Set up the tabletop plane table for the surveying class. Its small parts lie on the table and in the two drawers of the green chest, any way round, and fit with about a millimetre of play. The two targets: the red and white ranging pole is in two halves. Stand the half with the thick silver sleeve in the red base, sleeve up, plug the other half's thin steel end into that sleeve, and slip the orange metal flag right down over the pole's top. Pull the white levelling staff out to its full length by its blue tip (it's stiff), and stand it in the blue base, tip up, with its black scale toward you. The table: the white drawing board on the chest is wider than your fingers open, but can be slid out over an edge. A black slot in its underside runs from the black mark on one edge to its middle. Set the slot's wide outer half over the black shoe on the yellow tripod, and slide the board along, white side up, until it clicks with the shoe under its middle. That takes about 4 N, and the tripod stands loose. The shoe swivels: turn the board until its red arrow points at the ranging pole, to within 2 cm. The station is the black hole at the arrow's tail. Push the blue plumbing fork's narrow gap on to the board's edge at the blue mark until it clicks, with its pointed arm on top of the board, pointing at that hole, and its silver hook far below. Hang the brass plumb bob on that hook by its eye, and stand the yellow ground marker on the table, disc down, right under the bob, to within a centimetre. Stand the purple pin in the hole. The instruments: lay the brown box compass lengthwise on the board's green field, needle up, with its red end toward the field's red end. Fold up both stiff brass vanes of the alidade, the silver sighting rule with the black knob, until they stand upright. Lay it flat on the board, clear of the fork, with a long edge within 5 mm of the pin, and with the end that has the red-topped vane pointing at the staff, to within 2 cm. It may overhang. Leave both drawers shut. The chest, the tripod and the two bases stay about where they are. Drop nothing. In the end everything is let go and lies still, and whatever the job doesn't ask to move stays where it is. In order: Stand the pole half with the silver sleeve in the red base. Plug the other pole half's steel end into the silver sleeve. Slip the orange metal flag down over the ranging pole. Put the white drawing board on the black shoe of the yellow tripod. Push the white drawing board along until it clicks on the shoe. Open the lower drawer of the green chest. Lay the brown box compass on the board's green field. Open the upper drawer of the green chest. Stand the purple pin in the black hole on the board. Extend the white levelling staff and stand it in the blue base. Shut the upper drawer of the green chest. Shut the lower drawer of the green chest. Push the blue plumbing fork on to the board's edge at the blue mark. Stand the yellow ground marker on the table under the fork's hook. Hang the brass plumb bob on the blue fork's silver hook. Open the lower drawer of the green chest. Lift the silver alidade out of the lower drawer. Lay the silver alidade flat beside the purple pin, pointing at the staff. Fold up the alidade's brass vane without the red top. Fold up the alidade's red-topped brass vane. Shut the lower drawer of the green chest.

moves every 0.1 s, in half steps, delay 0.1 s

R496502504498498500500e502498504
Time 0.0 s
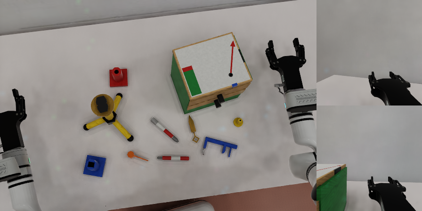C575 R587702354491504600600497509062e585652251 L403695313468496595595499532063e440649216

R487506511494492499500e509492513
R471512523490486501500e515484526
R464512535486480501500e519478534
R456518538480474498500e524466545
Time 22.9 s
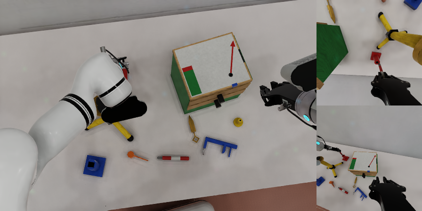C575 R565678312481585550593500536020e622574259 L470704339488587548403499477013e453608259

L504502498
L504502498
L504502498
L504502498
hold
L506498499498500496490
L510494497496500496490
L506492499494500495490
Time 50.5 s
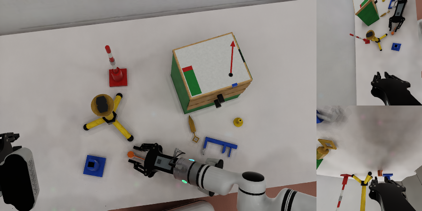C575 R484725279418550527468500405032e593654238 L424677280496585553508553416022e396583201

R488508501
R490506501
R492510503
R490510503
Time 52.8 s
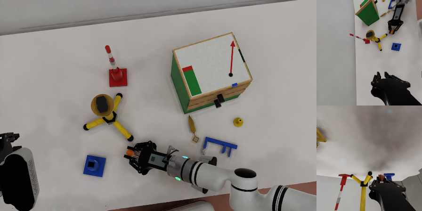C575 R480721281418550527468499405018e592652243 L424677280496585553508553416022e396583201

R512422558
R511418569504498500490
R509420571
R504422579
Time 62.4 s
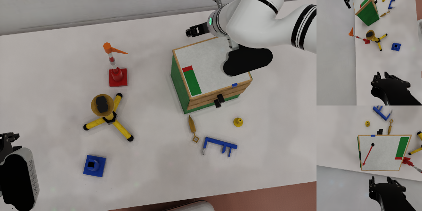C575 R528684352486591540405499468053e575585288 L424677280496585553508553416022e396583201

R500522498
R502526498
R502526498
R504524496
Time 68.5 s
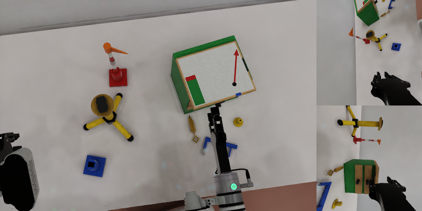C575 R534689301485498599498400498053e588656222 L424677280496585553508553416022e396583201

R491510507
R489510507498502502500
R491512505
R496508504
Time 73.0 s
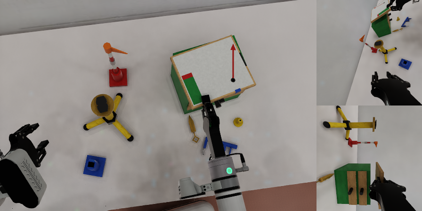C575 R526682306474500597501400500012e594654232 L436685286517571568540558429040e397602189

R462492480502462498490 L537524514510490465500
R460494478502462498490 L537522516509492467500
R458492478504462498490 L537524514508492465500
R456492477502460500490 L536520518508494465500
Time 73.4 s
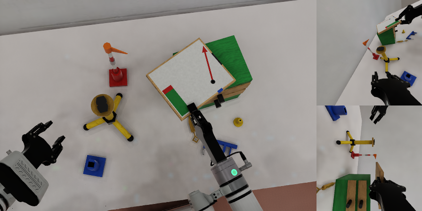C575 R518682301449500586501400501012e601649242 L443690289529561573558550435040e399610188

R456492477502460500490 L536518520510494465500
R458492478504462498490 L536514524510496465500
R456492475504462498490 L536518520508496465500
R456492477504460498490 L536514524508498465500
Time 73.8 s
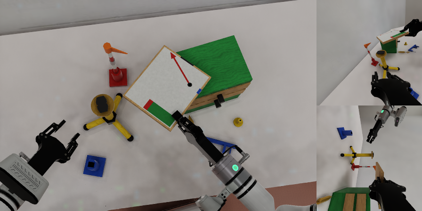C575 R508682296427500568501400501012e604643252 L450695292540549578571536440040e400616194

R456492479504460498490 L540516522506500464500
R456492479504462498490 L540514524505502466500
R454492477504462500490 L544514523506502464500
R454492479504460500490 L544516521506502464500
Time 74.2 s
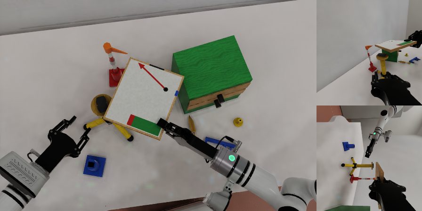C575 R499681291411500546501400502012e601636264 L456700295550535579579518442040e405624203

R454492479504460500490 L546516519506504464500
R454492479504462500490 L541514514503504470500
R458492480506466501490 L537508510502504478500e554552518
R467490487506476501490e457484530 L525504507501504486500e540538504
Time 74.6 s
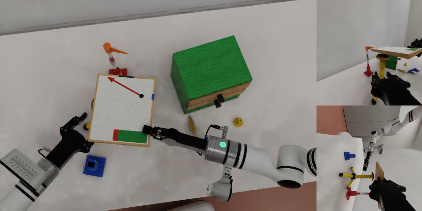C575 R491681287402501521500400501012e594631273 L462702299557522579581502441040e414635210

R473490489504480502490e461488524 L516506498501502494500
R475492489500480502490 L508502497
R477494488502482502490
R481494488502486502490
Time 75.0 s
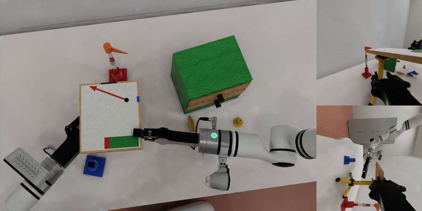C575 R486681285400501508499400501012e587629277 L464703299558521579580500440040e418638210

R487494491502490502490
R492500495502494502490
R494506495
R495508493500496502490
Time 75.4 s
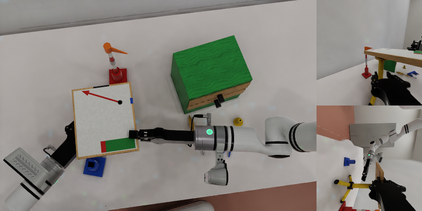C575 R485682284400501503499400500012e584630277 L464703299558521579580500440040e418638210

R497504494
R498498498
R498496496
R498496496
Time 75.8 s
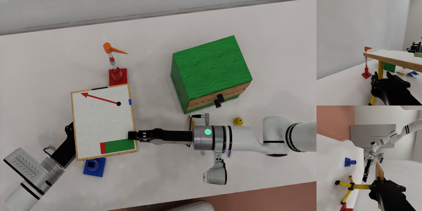C575 R484683284400501502499400500012e583631276 L464703299558521579580500440040e418638210

R500496496
R500496498
hold
hold
hold
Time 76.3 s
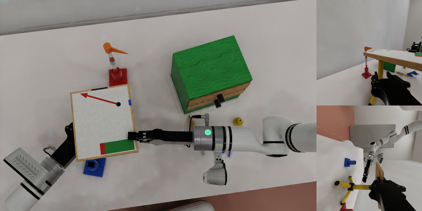C575 R484683284400500502500400500012e583632276 L464703299558520579580500440040e418639210

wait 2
R500502500 L507504507
R500504498 L517508514
R498506498 L522508520
R498506498 L518508522500502500500
R500504500 L512508517
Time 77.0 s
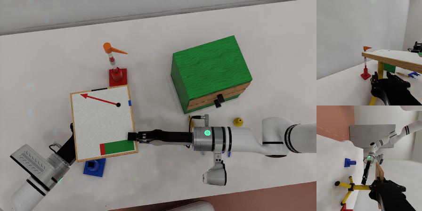C575 R484684283400500502500400500012e582632276 L467705302559520578580500440040e421640212

R500504500 L513504513
R500504500 L513504511
R500504500 L509506513
L507504509
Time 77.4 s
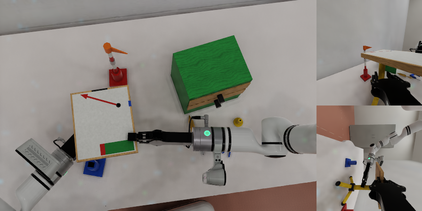C575 R484685283400500502500400500012e582633275 L469706304559520578580500440040e423641215

R500504500 L507500509
R500506498 L505502511
R500506498 L503502508
R500506500 L500502504
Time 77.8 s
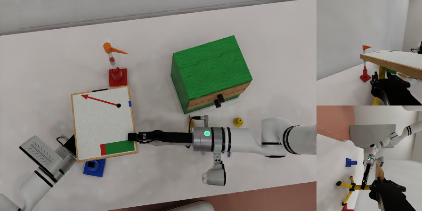C575 R484685283400500502500400500012e582634275 L471706305560520578579500439040e425642216

L498500504
hold
hold
L498502502
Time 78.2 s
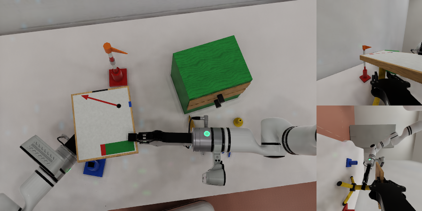C575 R484686283400500502500400500012e581634274 L471706306559520578579500439040e425642217

L498502502498500500461
L498500502500500500461
L500500500500500502474
L500500500500500502478
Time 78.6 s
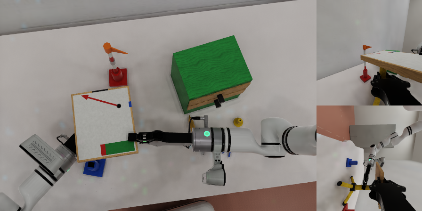C575 R484686283400500502500400500012e581634274 L471706306559521578580500439023e425642217

L500500500500500500478
L500500500500500500478
hold
hold
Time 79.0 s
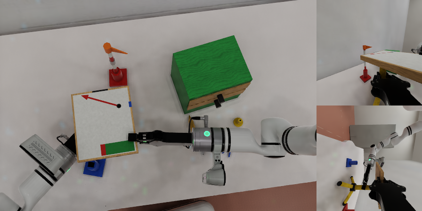C575 R484686283400500502500400500012e581634274 L470706306559521578580500439023e424641217

hold
hold
R500500504
R499500508
R497500512
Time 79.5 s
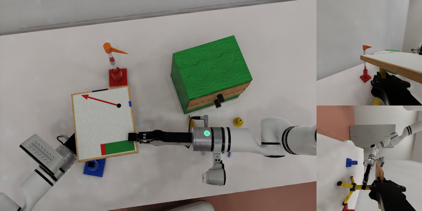C575 R484686284400500502500400500012e581635274 L470706306559521578580500439023e424641217

R497500514
R497500510
R497500510
R497500514
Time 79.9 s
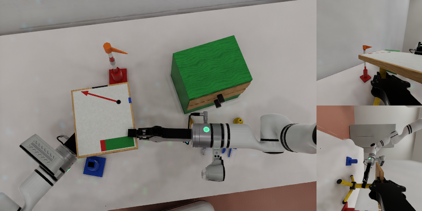C575 R484686286400500502500400500012e580635274 L470706306559521578580500439023e424641217

R497500512
R497500510
R497500512
R497500510
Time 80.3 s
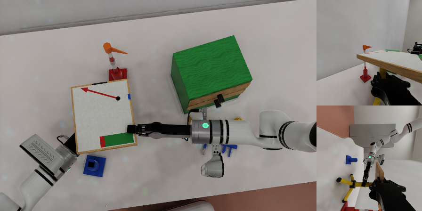C575 R483686289400500502500400500012e579635274 L470706306559521578580500439023e424641217

R497500510
R497500514
R497500512
R497500510
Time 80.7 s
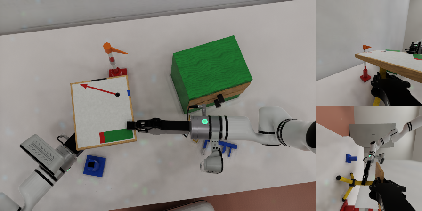C575 R483686291400500502500400500012e578636274 L470706306559521578580500440023e424641217

R499500514
R499500512
R497500514
R496500518
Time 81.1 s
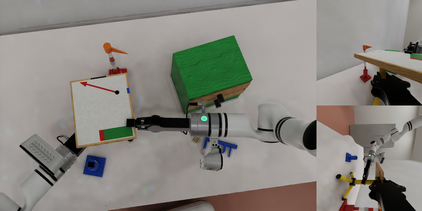C575 R483686292400500501500400501012e576637273 L470706306559521578580500440023e424641217

R498500516
R499500514
R498500516
R498500516
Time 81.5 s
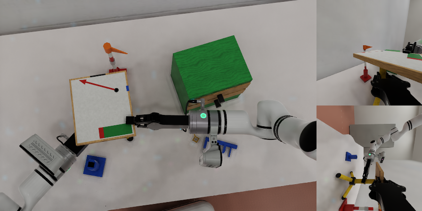C575 R482686294400500501500400501012e575637273 L470706306559521578580500440023e424641217

R499500512
R499500508
R500500504
R500500500
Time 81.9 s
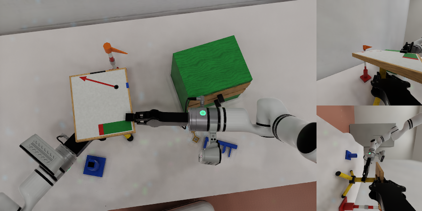C575 R482686295400500502500400500012e575638272 L470706306559521578580500440023e424641217

R500500498
hold
hold
hold
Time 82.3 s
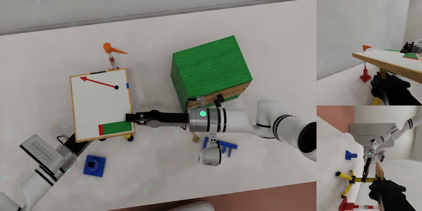C575 R482686295400500502500400500012e576637273 L471706306559521578580500439023e424641217

hold
R498500496502508500490
R495500491502514500490
R493500489498524502490
R489500485498532502490
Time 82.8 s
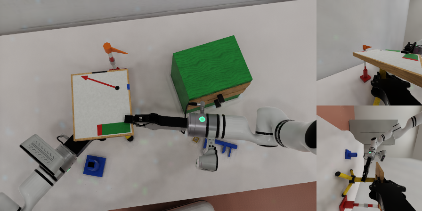C575 R481686294401499512500400497012e579637273 L470706306559521578580500440023e424641217

R489500485494534501490
R489500487494534501490
R487500487496534502490
R487500487496532502490
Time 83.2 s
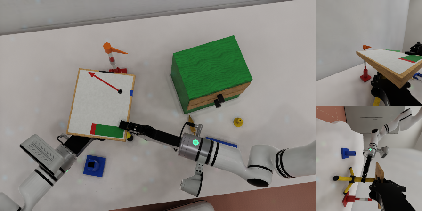C575 R478686291407499536500400497012e584641268 L470706306559521578580500440023e424641217

R491500491494520501490
R493500493496518502490
R490500495498520502490
R489500493496522504490e478530462
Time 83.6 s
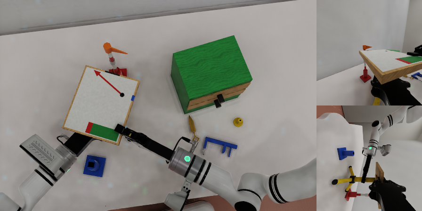C575 R476686289413499549500400498012e584647260 L470706306559521578580500439023e424641217

R492498495498514502490
R492498495498514502490
R490500495498518502490
R492498495498514502490
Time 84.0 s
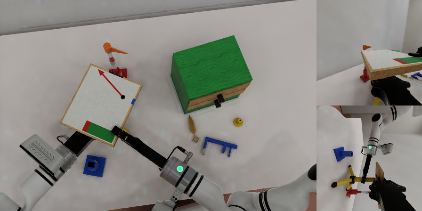C575 R475686288419499559500400499012e581650255 L470706306559521578580500439023e424641217

hold
hold
hold
hold
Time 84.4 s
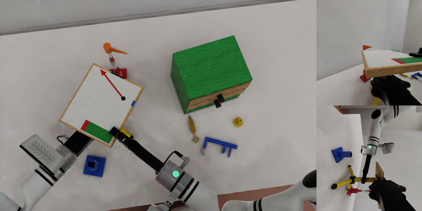C575 R474686288421500561500400499012e580652252 L470706306559521578580500439023e424641217

R500500500500500502515 L500500500500500500518
R500500500500500500515 L500500500500500500518
R500502500500500498512 L500500500500500500515
hold
R502504500
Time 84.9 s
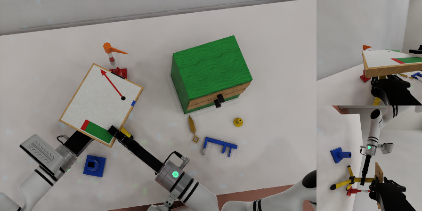C575 R474686288421499561500400499026e580652252 L470706306559521578580500439039e424641216

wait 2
R509500493 L493498491
R518500486 L486496480
R531500477 L475494469
R537498476502500500500 L470494463
